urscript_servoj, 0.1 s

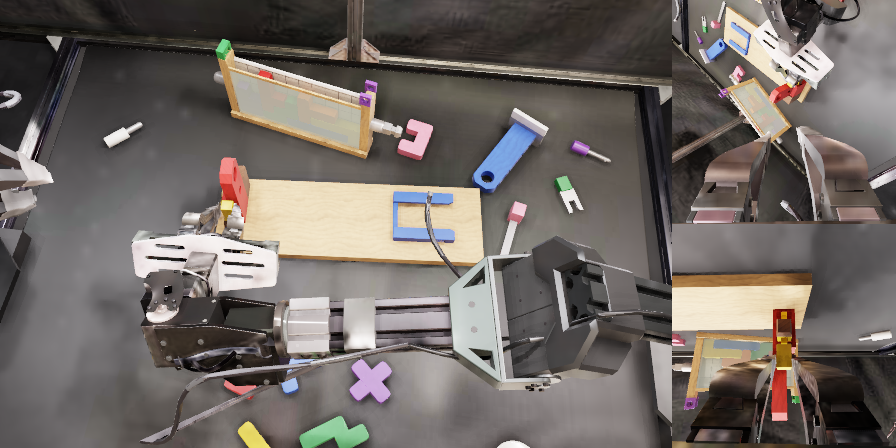R joints 6 63 -53 -55 87 -80, 125 125 77, 80 4 -60, -5 100 1, 13. L joints -24 -41 36 35 78 33, 32 230 287, 40 -46 -79, -36 71 -60, 21. Camera -168 -42 699, 42 5 -90, 11 -99 -1
servoj([0.0977, 1.0996, -0.9270, -0.9604, 1.5132, -1.3918]) # right
rq_move(209) # right
servoj([-0.4171, -0.7082, 0.6240, 0.6061, 1.3530, 0.5734]) # left
rq_move(181) # left

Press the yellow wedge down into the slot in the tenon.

servoj([0.0931, 1.1414, -0.9332, -0.9420, 1.5138, -1.3995]) # right
rq_move(255) # right
rq_move(177) # left
